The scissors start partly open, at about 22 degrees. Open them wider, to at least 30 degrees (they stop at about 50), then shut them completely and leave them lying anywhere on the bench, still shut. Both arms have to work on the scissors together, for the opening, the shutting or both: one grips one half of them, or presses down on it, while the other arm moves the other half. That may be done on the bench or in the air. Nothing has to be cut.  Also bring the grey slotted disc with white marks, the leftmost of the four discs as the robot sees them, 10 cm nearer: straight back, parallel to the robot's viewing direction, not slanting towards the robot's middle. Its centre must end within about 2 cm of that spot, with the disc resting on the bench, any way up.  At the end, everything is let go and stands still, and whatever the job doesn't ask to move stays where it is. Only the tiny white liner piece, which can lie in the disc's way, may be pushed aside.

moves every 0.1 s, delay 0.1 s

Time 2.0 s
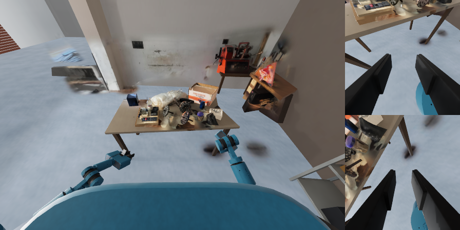C544 R593688372518585550557532424024e586649264 L422701355540565564586496450037e360645237 E500545

R496499493497510506500 L511497494501507499500e481489511
R495500491497512507500 L512496493501508500500
R493499492498511506500 L510497494501507500500
R493500492498511506500e504498506 L510497495501507499500
R493500491497512507500e509498507 L512496493501508499500
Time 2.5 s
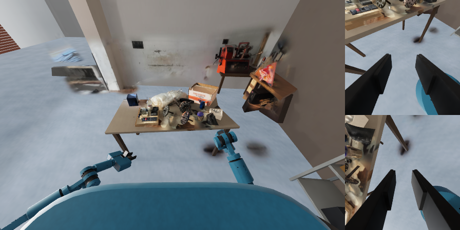C544 R591688368518589541537533413024e585648268 L428700351550564559579496438037e351640242 E500545

R497500492497510506500 L511496494501507499500
R495499493497510507500 L511497494501506499500
R494500491497512507500 L512497494501507499500
R493499493498511506500e504498505 L511496495501507499500e488488516
R493500492497511507500e509499506 L511496495501507499500
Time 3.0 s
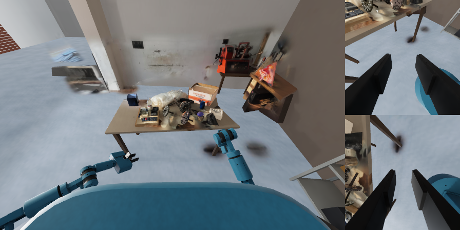C544 R588687364516593532514530406024e585647271 L434698347558562553569497428037e344635248 E500545

R496500491497512507500 L512496494501508499500
R494500492498511506500 L511496494501507499500
R493500492497510506500 L510497495501507499500
R493500491497512507500e505498505 L512497494501508499500
R493499493498511507500e510499504 L511496495501507500500
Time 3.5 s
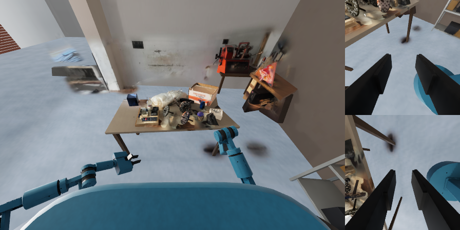C544 R586687359511596524491525404024e585646274 L439697343566561544558497419037e339628257 E500545

R496500492497510506500 L511496495501507499500
R494500491497512507500 L513495494501507499500
R493499492497511507500 L511496495501507499500
R493500493497510506500e507500502 L511496496501506499500
R494500493498509506500e511500502 L509496496501506500500e501496511
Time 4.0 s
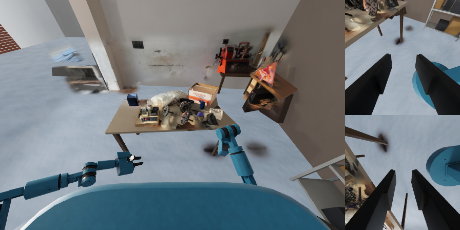C544 R583687355505598517469518407024e585645275 L445696339572560536546498411037e336622266 E500545

R498500493498508505500 L510496496501506499500
R496500494498508504500 L510496498500504498500
R495500495498507504500 L509496498501504499500
R495500495498507504500e509501500 L508497498501504499500e503500504
R495500496499506504500e513501500 L507497498500504499500e503502502
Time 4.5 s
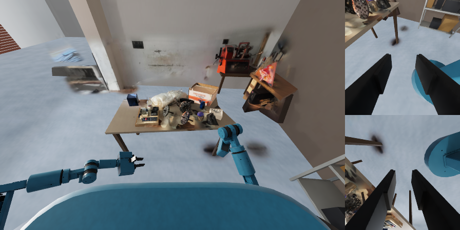C544 R582687352500599513455512411024e587645276 L448696336575560529537499407037e336619272 E500545

R498500496499505503500 L507496499500503499500
R497500496499505503500 L507496499501502499500
R497500497499505503500 L506497499501502499500
R497500497499504503500e509501500 L505498499
R496500497499503503500e512501500 L505497500500502499500e504507496
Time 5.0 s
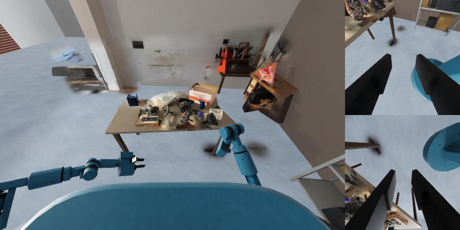C544 R580686351496599512447508416024e589646276 L450695335576559525532499405037e336619274 E500545

R500500497499503502500 L506497500e505509494
R498500497499503502500 L506496501500501498500
R497500498500503502500 L505497500
R497500498500503502500e507501499 L504498501501501500500e506512490
R497500498499503502500e510500500 L504498500500502500500e508516486
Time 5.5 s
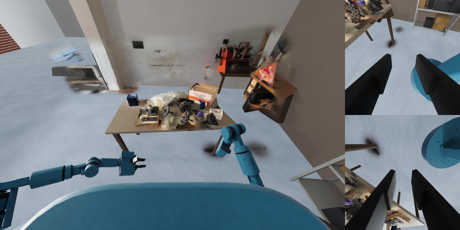C544 R580686350494599511443505418024e592646276 L451695334577559523529500404037e337620274 E500545

R499500498499503502500 L505497500
R498500498500502502500 L505497501501500498500
R497501498500502502500 L505497500501501499500
R497500498499503502500 L504498500e508512490
R498500498499503502500e507500500 L504498501500501499500e509514487
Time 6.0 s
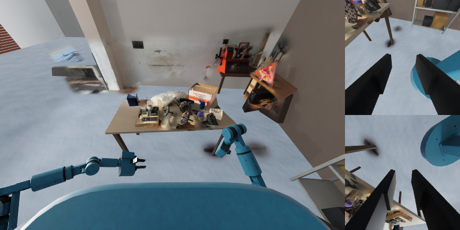C544 R580686349492599510440503420024e594646276 L452695333578560521526500403037e339624270 E500545

R498500498500502502500e510500499 L505497500
R499500498500502501500 L504497501500501499500
R497500498499503502500 L504498500
R497500499499502502500 L504497501e506507495
L503498501e506507494
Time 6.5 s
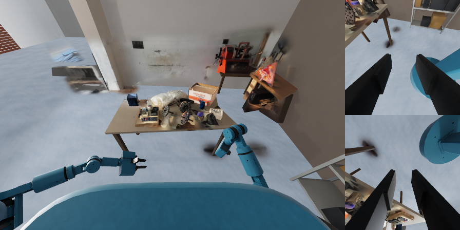C544 R579686348491599509437501423024e596646276 L453694332578559519524499403037e341627268 E500545

Re504500499 L503498502
Re504500498 L502498502
L502498502
L502498502
hold
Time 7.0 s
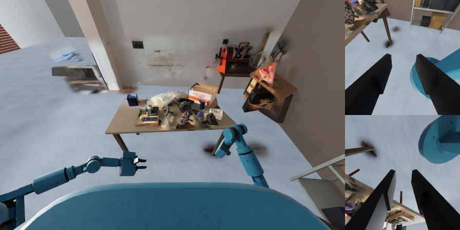C544 R579686348490599508436500423024e597646277 L454694332579559519524499403037e342628267 E500545

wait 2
B505500501
B510500501
B515499501
B518499500
B519499500
B519499500
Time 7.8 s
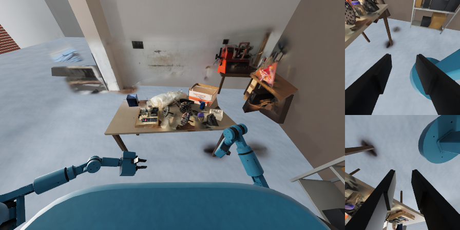C544 R579688347490599508436500423024e598647275 L455696331579559519524499403037e344630265 E500545

B519499500
B519499500
B519499500
B519499500
B519498500
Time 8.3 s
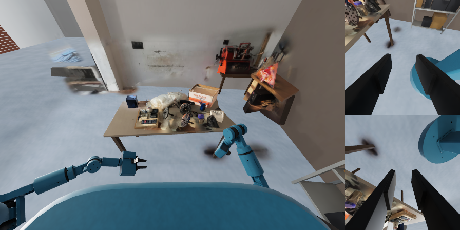C545 R583686345490599508436500423024e601645273 L458694329579559519523499403037e347628264 E500545

B519498500
B519498500
B519499500
B519499500
B519499500
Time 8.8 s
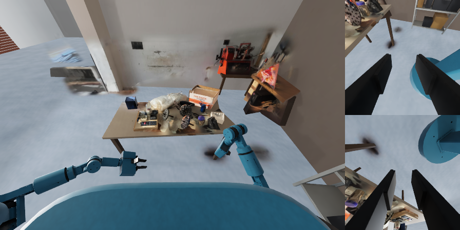C544 R577684350490599508436500423024e595644278 L452692334579559519524499403037e341626268 E500545

B519499500
B519499500
B518498500
B518498500
B518498500
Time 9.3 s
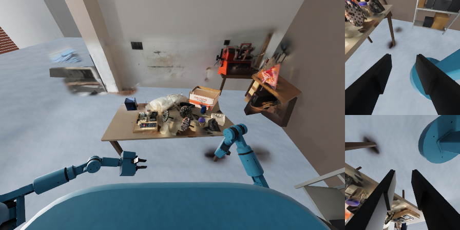C545 R577689344490599508436500423024e595649272 L452697328579559519524499403037e341631263 E500545

B519499500
B519499500
B519499500
B519499500
B519499500
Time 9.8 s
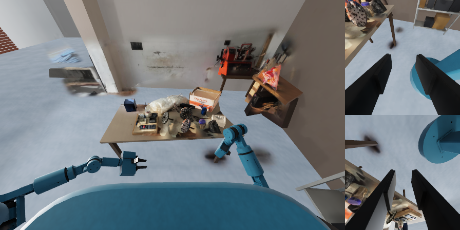C544 R576689347490599508436500423024e595649276 L452697332579559519524499403037e340631266 E500545

B519498500
B519498500
B519498500
B519499500
B519499500
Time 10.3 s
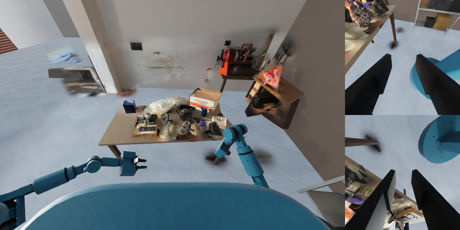C545 R577693347490599508436500423024e596652276 L453701331579559519524499403037e341635266 E500545

B519499500
B519499500
B519499500
B519498500
B519498500
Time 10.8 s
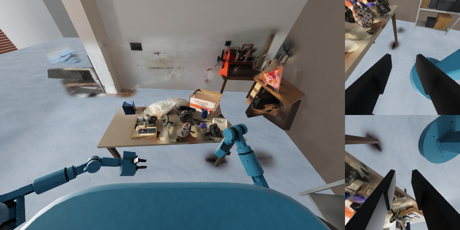C545 R578688344490599508437500423024e597647273 L453696328579559519524499403037e342630261 E500545

B519498500
B519499500
B519499500
B519499500
B519499500
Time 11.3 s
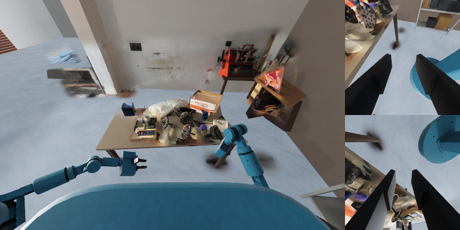C545 R579692344490599509435500424024e596652272 L454700330579559518522499402037e342634266 E500545

B519499500
B519498500
B518498500
B518498500
B518499500
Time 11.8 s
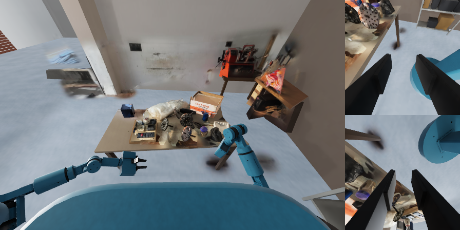C544 R577689349490599508436500423024e596649277 L453697333579559519524499403037e341631267 E500545

B519499500
B519499500
B519499500
B519498500
B519498500
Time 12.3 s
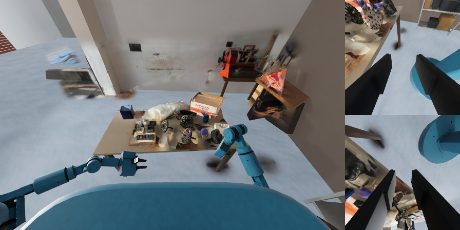C544 R575689347490599509435500424024e593648275 L451697332579559518523499403037e339631268 E500545

B519498500
B519499500
B519499500
B519499500
B519499500
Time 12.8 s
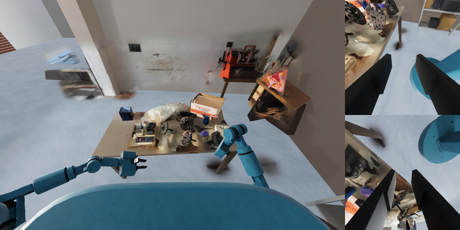C544 R579686346490599508436500423024e597646275 L454694330579559519524499403037e343628265 E500545

B519499500
B519499500
B519498500
B519498500
B519498500
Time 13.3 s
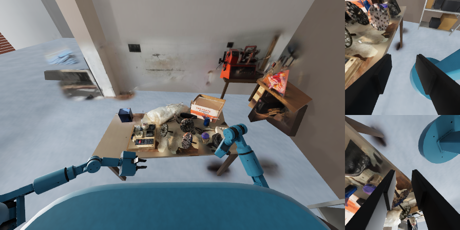C544 R578689346490599508436500423024e597648275 L453697330579559519524499403037e342631265 E500545

B519499500
B519499500
B519499500
B519499500
B519498500
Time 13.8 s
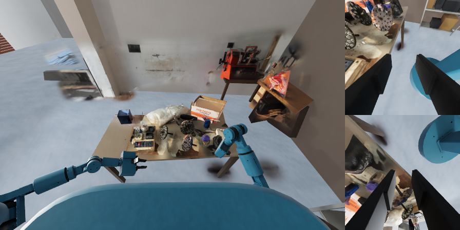C544 R580688345490599509435500424024e598647273 L456696330579559518523499403037e344630266 E500545

B519498500
B519498500
B519499500
B519499500
B519499500
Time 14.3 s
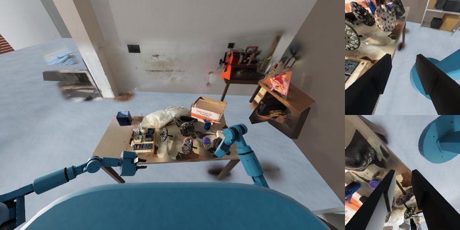C544 R579688347490599508436500423024e598648275 L454696331579559519524499403037e343630265 E500545

B518499500
B518499500
B518498500
B519498500
B519498500
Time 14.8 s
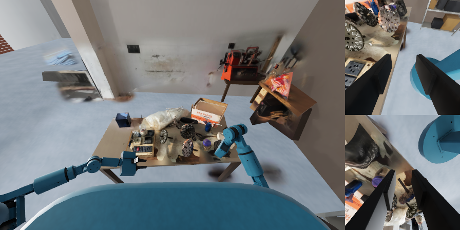C544 R575687343490599508436500423024e594647271 L451696328579559518523499403037e339629263 E500545

B519499500
B519499500
B519499500
B519499500
B519499500
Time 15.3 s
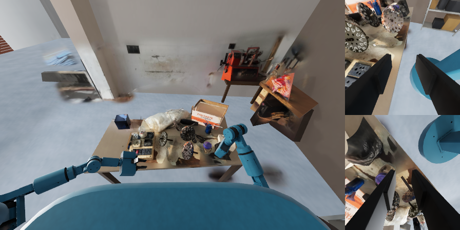C544 R578686346490599508436500424024e596646275 L453694331579559518523499403037e341628266 E500545

B519498500
B519498500
B519498500
B519499500
B519499500
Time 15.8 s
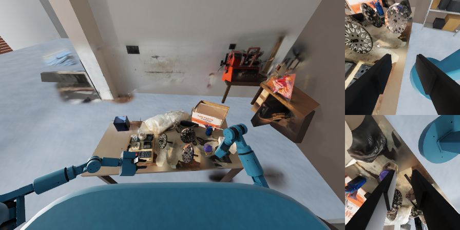C544 R576688343490599509435500424024e594648272 L451696329579559518523499403037e339630265 E500545

B519499500
B519499500
B519499500
B519498500
B519498500
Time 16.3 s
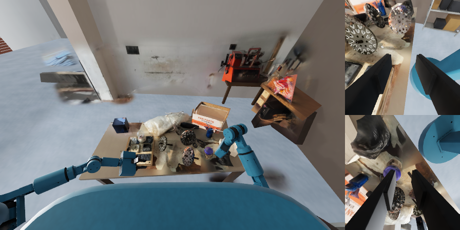C544 R577689346490599508436500424024e595648274 L453697331579559518523499403037e341631266 E500545

B519498500
B519499500
B519499500
B519499500
B519499500
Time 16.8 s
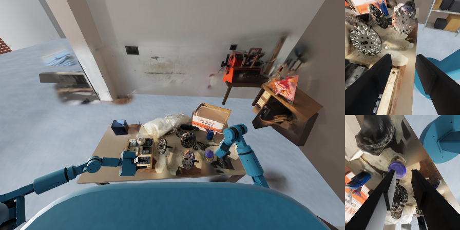C544 R579687342490599509435500424024e596647271 L454695328579559518523499403037e342629264 E500545

B519499500
B519498500
B519498500
B519498500
B519499500
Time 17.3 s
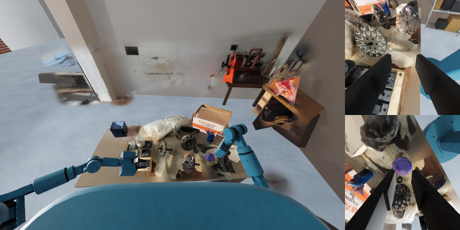C545 R577686348490599508436500423024e595646277 L452694332579559519524499403037e341628266 E500545

B518499500
B518499500
B518499500
B519499500
B519498500
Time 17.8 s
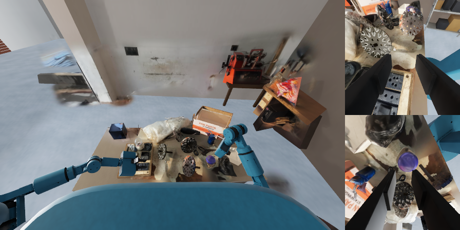C544 R580688346490599508436500423024e599648275 L455696330579559519524499403037e344630264 E500545

B519498500
B519498500
B519499500
B519499500
B519499500
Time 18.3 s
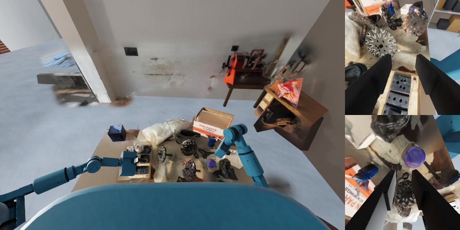C544 R578689345490599509435500424024e596648274 L454697331579559518523499403037e342631266 E500545

B519499500
B519499500
B519498500
B519498500
B519498500
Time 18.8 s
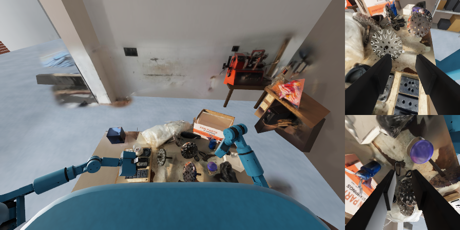C544 R574688344490599509435500424024e591647272 L449696329579559518523499403037e337630264 E500545

B519499500
B519499500
B519499500
B519499500
B519499500
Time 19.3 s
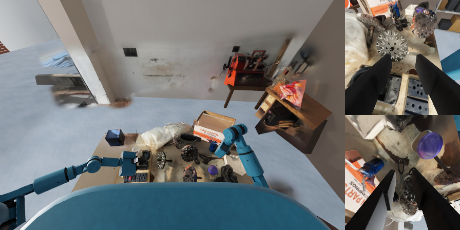C544 R578689346490599508436500424024e596648274 L454697331579559518523499403037e342631266 E500545

B514499500
B509499500
hold
hold
hold
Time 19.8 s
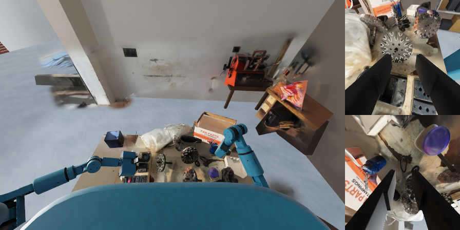C544 R578686341490599508436500423024e596645270 L453694326579559519524499403037e342628260 E500545

hold
R498505502500500500494 L501499497500501502495
R496510504500500499494 L502497494499501505495
R495511505 L503496493499501506500
R494511505 L504496493499501505500
R496508504 L503497495499500504500e507508494
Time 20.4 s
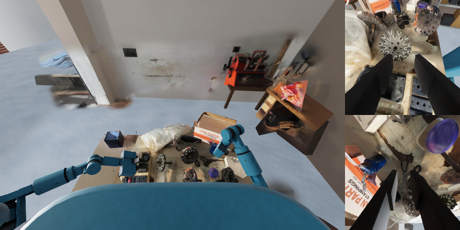C544 R576690343490599509436501423019e596645270 L453693324575564517523500403033e343629260 E500545

R496509503499499500500e507498503 L504499498500500504500e510510496
R495511504e507498503 L506500500499500505500
R497512505 L507500500499500505500
R496512505500499499500 L507500501499501505500
R497509503 L505500500499501504500
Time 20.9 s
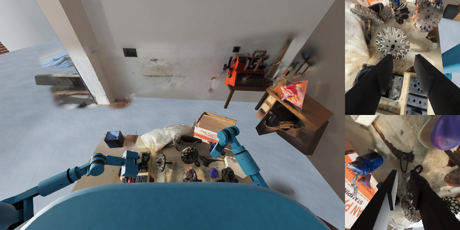C544 R574696345491599508437500423019e597645270 L456693323568571516522500403033e348633260 E500545

R497509503 L505500503500500504500e514508503
R496511504 L507502504499500505500e518510504
R496512504 L509501505499500505500
R496513504499499499500e505498504 L508501505499500506500
R497509503e506497504 L506501503499500504500
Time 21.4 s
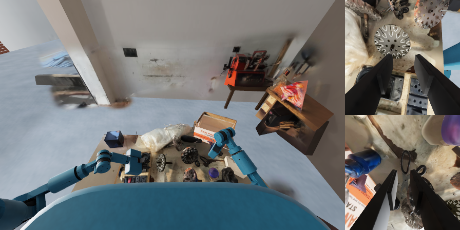C544 R571702347491599507437500422019e596645271 L459694324561578514522500402033e356637263 E500545

R500509503 L507502505499500504500
R498512503 L507505506499500505500e522508506
R497513503 L509504508499500505500e525509506
R497513503 L509504507499500505500
R498509503 L507502506499500504500
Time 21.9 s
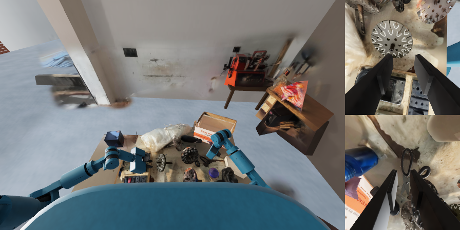C544 R570708349492599507438500422019e597644272 L462696327554584512521500402033e365640267 E500545

R499509502 L507504506499500504500
R499511502 L507506508499500505500e523506504
R499511502e505498503 L507506508499500504500e525507502
R499509502500499499500e505498504 L508505507499500503500
R501508502 L506505506499500504500
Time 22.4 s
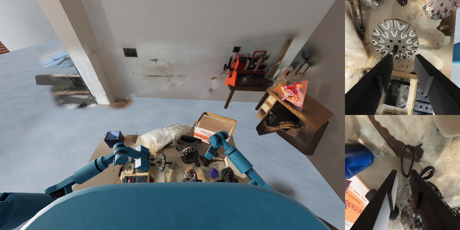C544 R569713350492599507438500421019e597644273 L466699330547588510521500402033e375642271 E500545

R499508502 L506504507500500503500
R499505501 L504503504e514504498
R500504500 L502503503500500501500e513505496
R500505500 L503504503
R500505501 L502504504500500501500
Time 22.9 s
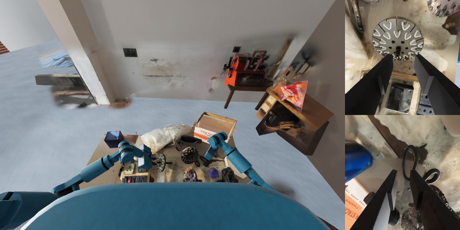C544 R570717351493599507438501421019e597643274 L468702333543590510521500402033e381643273 E500545

R499504501 L501504504
R499504500 L502504504499500501500
R500504501e505498503 L502503503e511503499
R500503501e506498503 L502502503e510503497
R502503500 L502503501500500501500
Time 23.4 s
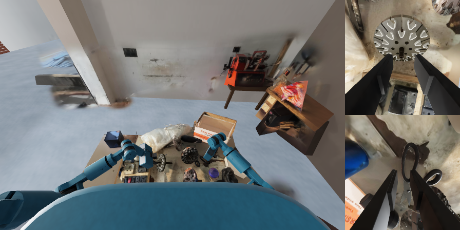C544 R569719351492599507439501421019e597643274 L468704335542590509521500402033e384643274 E500545

R500502500 L501503502
R500502500 L501502502
R500502501 L501501502
R500502500 L501501502
R500502500 L501501502
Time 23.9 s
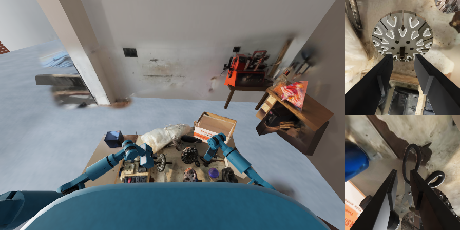C544 R569720351493599507438501421019e598643275 L469705336540591509521500402033e386643274 E500545

L500502501500500501500
R500501500 L500502501
R500502501 L501501502
R499502501 L501501502e506502498
R500502500 L501501501e507502498
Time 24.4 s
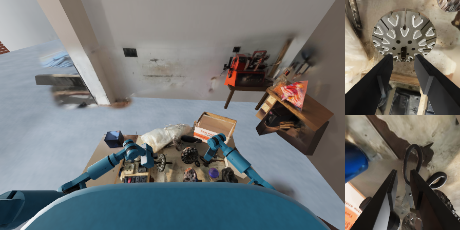C544 R570722351493600507438501421019e598643275 L469706337540591509521501402033e387643275 E500545

R500502500e505498502 L501501501
Re505498503 L501502501500499501500
R501501501 L501502502
hold
hold
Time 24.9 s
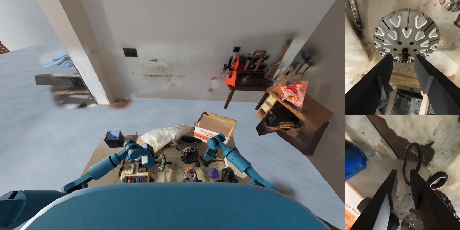C544 R569722352493599507439501421019e599642275 L469707337539592509522501402033e389644274 E500545

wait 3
R500503500 L501503499499501500500
R499507500 L502506499
R499507500 L502506500
R499506500499500500500 L503506499500501500500
R499505500 L503506499
